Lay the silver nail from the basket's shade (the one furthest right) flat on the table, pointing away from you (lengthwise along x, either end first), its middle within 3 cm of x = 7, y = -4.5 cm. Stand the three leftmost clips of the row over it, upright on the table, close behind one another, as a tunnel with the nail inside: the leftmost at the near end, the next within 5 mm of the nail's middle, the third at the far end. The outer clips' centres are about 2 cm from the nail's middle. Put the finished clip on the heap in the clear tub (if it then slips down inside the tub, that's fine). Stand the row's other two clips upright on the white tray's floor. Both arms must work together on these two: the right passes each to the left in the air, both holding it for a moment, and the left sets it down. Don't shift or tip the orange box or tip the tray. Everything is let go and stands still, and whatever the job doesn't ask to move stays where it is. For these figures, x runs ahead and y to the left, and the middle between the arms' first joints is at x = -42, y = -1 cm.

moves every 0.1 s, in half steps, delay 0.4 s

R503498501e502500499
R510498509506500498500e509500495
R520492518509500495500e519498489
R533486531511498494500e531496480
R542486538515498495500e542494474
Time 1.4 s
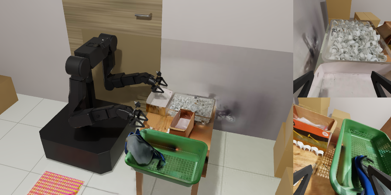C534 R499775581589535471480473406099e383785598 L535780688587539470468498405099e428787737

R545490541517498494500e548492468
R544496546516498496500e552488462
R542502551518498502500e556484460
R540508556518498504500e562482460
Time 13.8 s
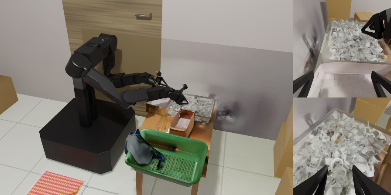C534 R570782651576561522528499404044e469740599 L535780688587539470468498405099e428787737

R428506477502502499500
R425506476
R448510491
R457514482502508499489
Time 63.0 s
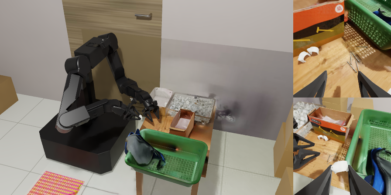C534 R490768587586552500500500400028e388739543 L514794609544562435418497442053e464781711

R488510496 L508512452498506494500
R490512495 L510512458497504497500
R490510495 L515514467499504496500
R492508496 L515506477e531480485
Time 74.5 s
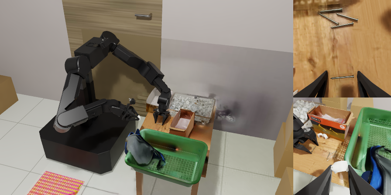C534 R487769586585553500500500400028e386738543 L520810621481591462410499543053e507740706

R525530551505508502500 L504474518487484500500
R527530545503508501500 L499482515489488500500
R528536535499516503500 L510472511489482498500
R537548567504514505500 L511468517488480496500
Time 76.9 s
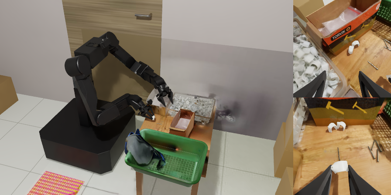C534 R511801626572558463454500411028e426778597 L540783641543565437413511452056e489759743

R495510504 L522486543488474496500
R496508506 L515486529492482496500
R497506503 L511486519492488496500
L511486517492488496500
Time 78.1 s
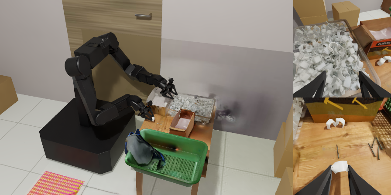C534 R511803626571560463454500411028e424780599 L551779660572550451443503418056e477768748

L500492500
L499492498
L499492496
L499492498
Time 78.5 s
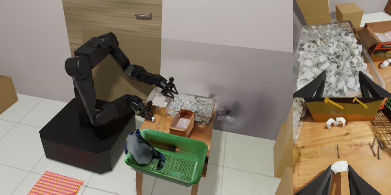C534 R510803627571560463454500411028e423781600 L553778662574549453446501416056e476769748

L499492498
L499492498
L499494496
L499496498
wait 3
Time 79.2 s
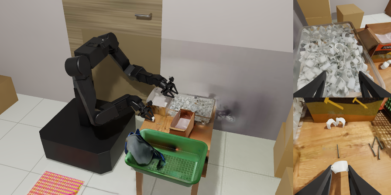C534 R511803626571560463454500411028e423781600 L553778662574548453447501415056e475769748

hold
R511502496
R523504492
R538506488
R552500485
R542490487
R536492487
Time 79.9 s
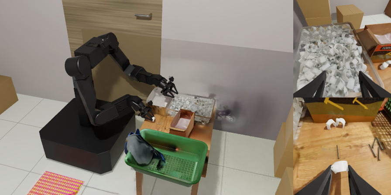C534 R511804626571560463454500411028e423781600 L553777662574547453447500415056e475769748

R535498491
R536496489
R526490490
R521494494501502497500
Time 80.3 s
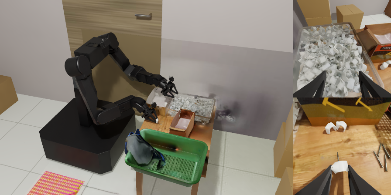C534 R518806624571561463454499411028e426780601 L553777662574547453447500415056e475769748

R522498496
R524498496
R520494497
R518494496
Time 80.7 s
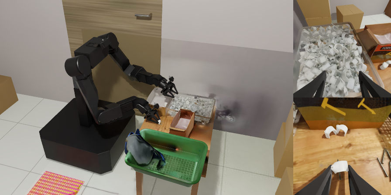C534 R522807622570560463454499411028e428779602 L553777662574547453447500415056e475769748

R518496498
R518498498
R516496498
R513494500e518490496
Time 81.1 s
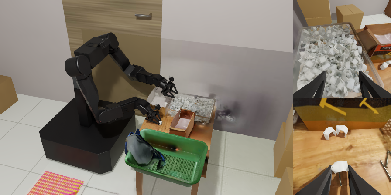C534 R524808621570561462453499412028e429779603 L553777662574547453447500415056e475769748

R511494500e515492495
R509492497
R505496496
R506494498
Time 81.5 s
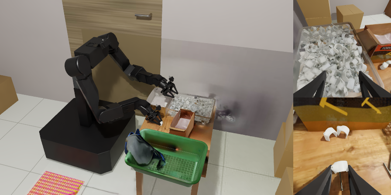C534 R525809621571560463453500412028e430779603 L553777662574547453447500415056e475769748

R506494498
R506494498
R503496497
hold
hold
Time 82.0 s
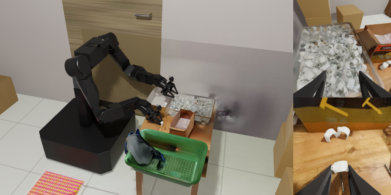C534 R526809621571560463453501412028e431778603 L553777662574547453447500415056e475769748

hold
R499500498498500501515
R499500498498500501515
R499500498500500500510
R499502496
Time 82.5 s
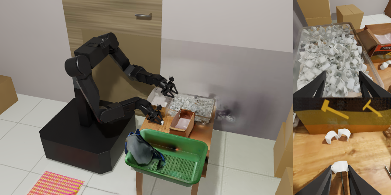C534 R527808621571560463453501412028e431778603 L553777662574547453447500415056e475769748

R498502494
R499502498
R496488501
R494476502
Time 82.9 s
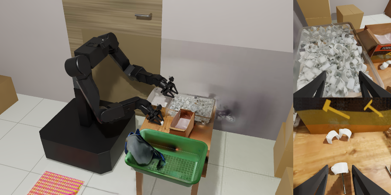C534 R527808622571560463454500411042e431778603 L553777662574547453447500415056e475769748

R498452505
R500438511
R515440507504494501467
R526452497508492510467
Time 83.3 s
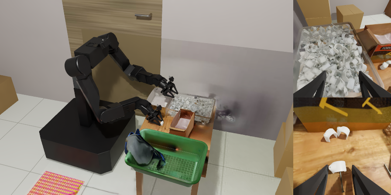C534 R525809621569562462453500412042e432777602 L553777662574547453447500415056e475769748

R538470482505494509481
R539490484505496507500
R526512489505498509500
R519516489
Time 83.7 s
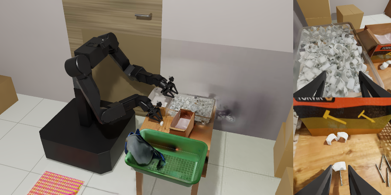C534 R525801621567565464453499411018e435775598 L553777662574547453447500415056e475769748

R515512495
R513512502
R513510506
R512508510
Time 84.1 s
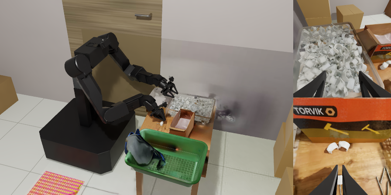C534 R531800618564570469457499410007e440770595 L553777662574547453447500415056e475769748

R511506513
R511508513
R511506513
R507502514
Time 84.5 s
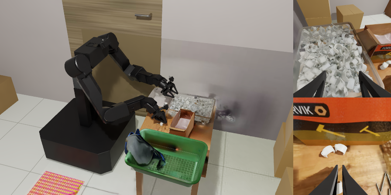C534 R533803615564570468457498410007e440770595 L553777662574547453447500415056e475769748

R506496517
R506494517
R507494519
R507494519
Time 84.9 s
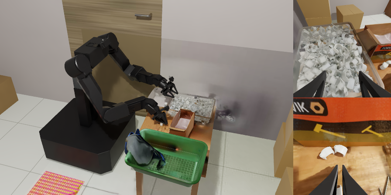C534 R534805614564570468456498410007e440770596 L553777662574547453447500415056e475769748

R505496513
R501498504
hold
hold
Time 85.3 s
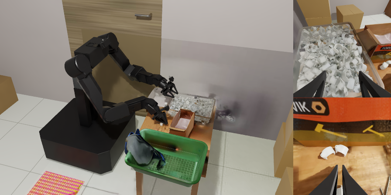C534 R534805615564570468457499410007e440770596 L553777662574547453447500415056e475769748

hold
R508506497
R513514495
R516522490
R516526490
R515522488
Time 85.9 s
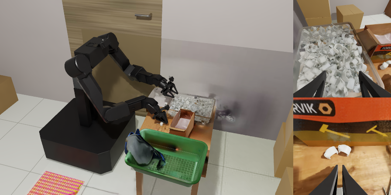C534 R535804616564570469457500410007e441770597 L553777662574547453447500415056e475769748

R514516491
R512508491
R511506494
R506504498
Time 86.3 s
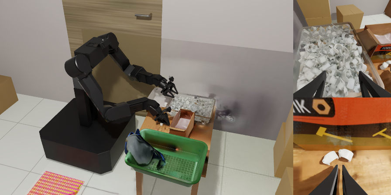C534 R538808615565570470457500410007e442770598 L553777662574547453447500415056e475769748

R502502499
hold
hold
R501500502500500500511
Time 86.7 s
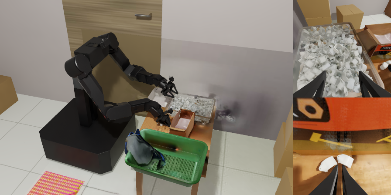C534 R541809613564570469457500410007e443769599 L553777662574547453447500415056e475769748

R501500502500500500511
R501500504500500500516
R501500504500500500511
R501500502500500500514
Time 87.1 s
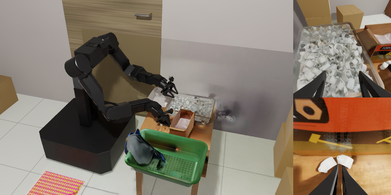C534 R541809613564570469457500410010e444769599 L553777662574547453447500415056e475769748

R500500500500500500509e506492493
R500500500500500500505e506492493
R501498497
R487500498
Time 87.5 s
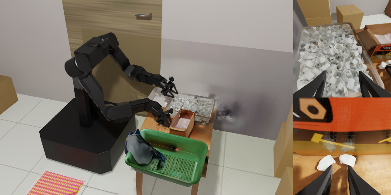C534 R541809614564570469457500410029e444769599 L553777662574547453447500415056e475769748

R476500504
R468490512
R459488517
R468494512500508500500
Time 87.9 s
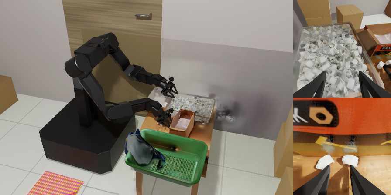C534 R542809615564570470457501410035e445768599 L553777662574547453447500415056e475769748

R482496502499516496500
R490500502499518496500
R494500513501516497500
R495506508502514499500
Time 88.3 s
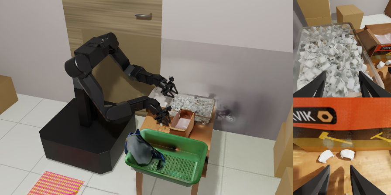C534 R538805615564569467454500411035e443769598 L553777662574547453447500415056e475769748

R497506499502514499500
R501510497501510502500
R505516502e512492504
R505510502
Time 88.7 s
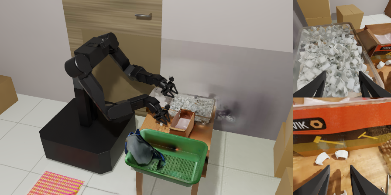C534 R537802614562566458444500417035e444769601 L553777662574547453447500415056e475769748

R504500501
hold
hold
hold
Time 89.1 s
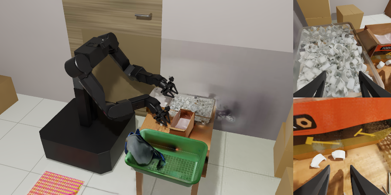C534 R537804613559567455439500421035e445769603 L553777662574547453447500415056e475769748

hold
hold
hold
hold
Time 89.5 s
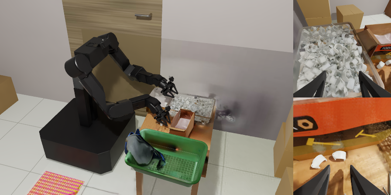C534 R537804613559567455439500421035e446769603 L553777662574547453447500415056e475769748

hold
R507506495500500500506
R514512491500500500506
R516516490
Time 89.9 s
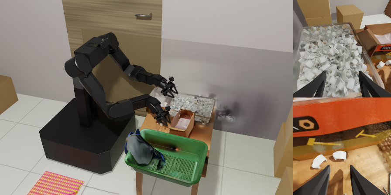C534 R537804613559567455439500420035e446768603 L553777662574547453447500415056e475769748

R515512495
R511506500
R511506500
R512506498
R509506501
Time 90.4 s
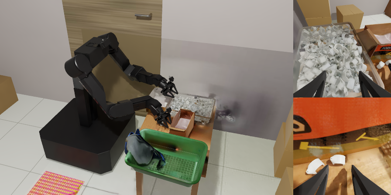C534 R539806611559566454440499420040e447768603 L553777662574547453447500415056e475769748

R509504501
R511506500e512490498
R508502504e509490497
R506494500
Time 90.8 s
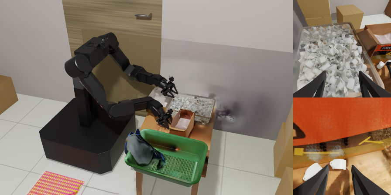C534 R541808609559566454439499420040e448767604 L553777662574547453447500415056e475769748

hold
hold
hold
R498500501499500498482
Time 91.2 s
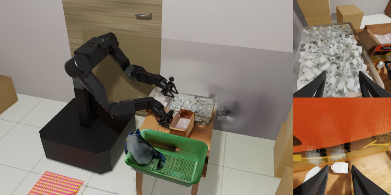C534 R543809609559567455439500421040e450766604 L553777662574547453447500415056e475769748

R498500501499500498482
R496504501502500499491
R499502503
R496504501
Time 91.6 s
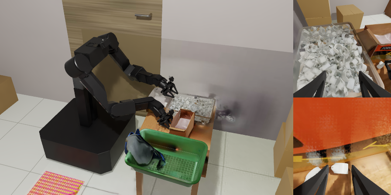C534 R543808609559567455439500421036e450766604 L553777662574547453447500415056e475769748

R496504501
R491492505501500502506
R486480509
R483456517
R476444517
R464452524499486496500
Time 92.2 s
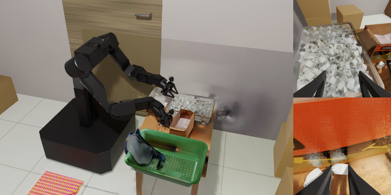C534 R543808609559567454439500421027e450766604 L553777662574547453447500415056e475769748

R452466532498474494500
R453480523498478494500
R442500528500478500500
R444500533500474500500
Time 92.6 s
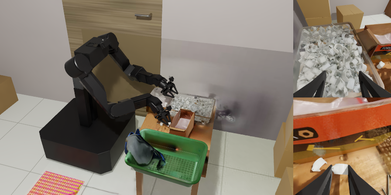C534 R538802613558568455439500421027e449766601 L553777662574547453447500415056e475769748

R449498525501478497500
R454502519500482500500
R463500520500484500500
R468500516500486500500
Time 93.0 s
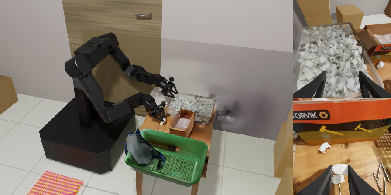C534 R528798618565567464452500412027e443767593 L553777662574547453447500415056e475769748

R472504510500490500500
R479510506500490500500
R484514504498492501500
R487518498499494503500
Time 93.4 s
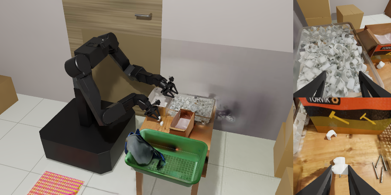C534 R521798623569566472463500407027e437769588 L553777662574547453447500415056e475769748

R489516500
R492518495
R500518494
R501518491
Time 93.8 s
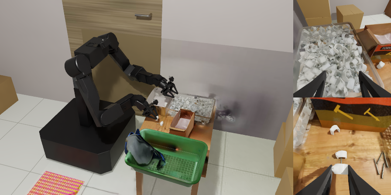C534 R518799625571566477469500405027e434770586 L553777662574547453447500415056e475769748

R498516490
R495510493
R496508495
R497508497
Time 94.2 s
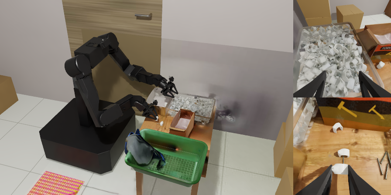C534 R518801626572566478471500404027e433770586 L553777662574547453447500415056e475769748

R499508496
R499504496
hold
hold
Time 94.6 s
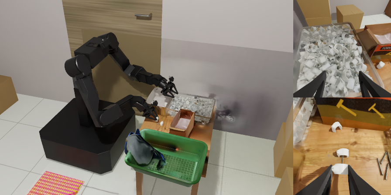C534 R518802625572566478471500404027e432771586 L553777662574547453447500415056e475769748

hold
R507508495500498500500
R514514491499496498500
R509514488
R505514490
R506514493500498500500
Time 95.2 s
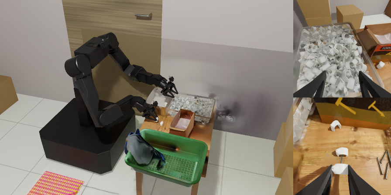C534 R518803625572566478471500404027e432771586 L553777662574547453447500415056e475769748

R508514493
R505514492
R506512493
R506510498
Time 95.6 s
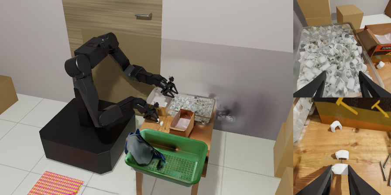C534 R520805624573566480473500404027e432771586 L553777662574547453447500415056e475769748

R506510500
R503506503
R502502506
R501498508
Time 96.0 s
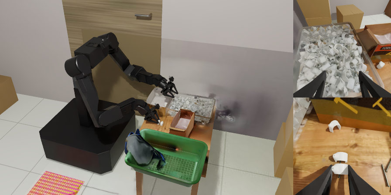C534 R521807622573565479473499404027e431771586 L553777662574547453447500415056e475769748

R501498508
R501498508
R503498508
R503498508
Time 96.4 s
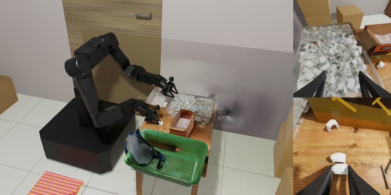C534 R521808622572566479473499404027e431771586 L553777662574547453447500415056e475769748

R502498506
hold
hold
hold
R501502504
R502502506
R501502504
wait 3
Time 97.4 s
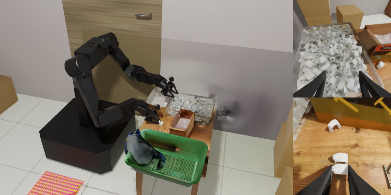C534 R522808623573566480473500404027e431772587 L553777662574547453447500415056e475769748

hold
hold
R500502500500500500516
R500502500500500500516
R498500501501500502510
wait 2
